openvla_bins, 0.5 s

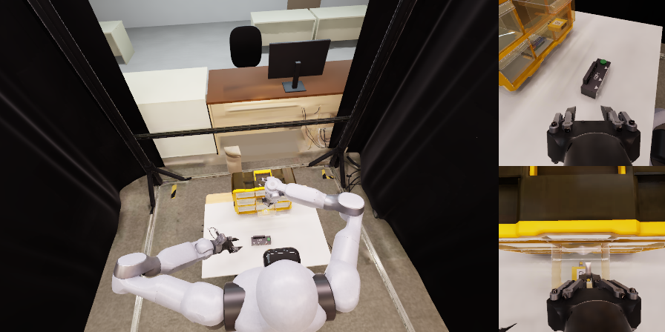R 121 247 1302, 1 47 88, 99 -9 4, 10. L -59 478 1278, 59 20 78, 51 66 -56, 50. Camera 1383, -3 -63 -78

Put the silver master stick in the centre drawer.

129 144 147 114 130 127 12 128 128 128 128 128 128 142
